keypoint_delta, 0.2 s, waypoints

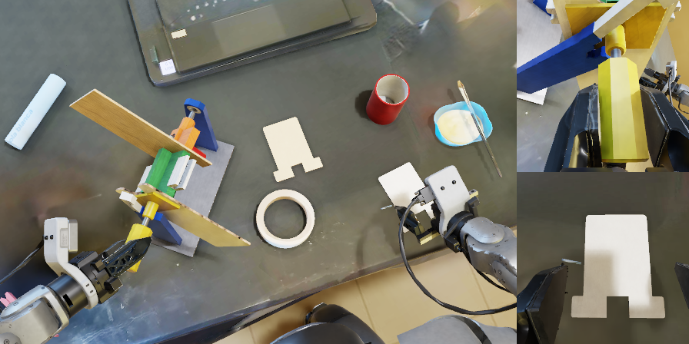R 267 933 249, -32 73 60, 88 0 47, 78. L -160 780 146, 64 42 64, 62 -78 -12, 26. Camera 979, 0 95 30, 100 0 0

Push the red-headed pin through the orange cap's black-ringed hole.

R500500500496500498504500502 L499500504485521503517480497
